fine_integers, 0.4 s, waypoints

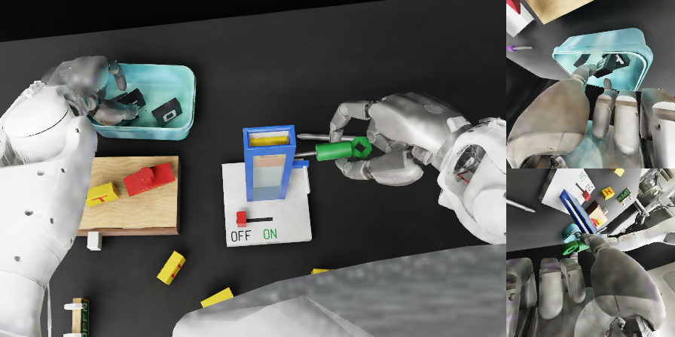R 414 -95 184, 5 61 -79, -100 8 0, 16, tips -42 -84 194, -42 -109 196, -24 -79 96, -4 -83 91, 16 -88 80. L 600 187 60, 10 -32 -94, 95 30 0, 28, tips -44 75 197, -43 111 196, -25 76 99, -5 79 94, 14 82 84. Camera 191 54 871, 31 -5 -95, -17 -99 0
41442,-9547,18434,-17560,19076,5944,1556,-4180,-8409,19390,-4225,-10930,19612,-2394,-7859,9605,-432,-8266,9065,1640,-8811,7966,60024,18686,6036,16815,23021,-2915,2815,-4448,7540,19664,-4338,11134,19622,-2483,7624,9935,-474,7860,9402,1415,8223,8448

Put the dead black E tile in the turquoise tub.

41435,-9560,18435,-17541,19075,5954,956,-4209,-8346,19423,-4204,-10870,19589,-2395,-7861,9603,-432,-8266,9065,1631,-8823,7955,60015,18609,7184,16796,23027,-2917,3175,-4448,7540,19664,-4366,11224,19652,-2484,7624,9934,-474,7861,9401,1415,8223,8448
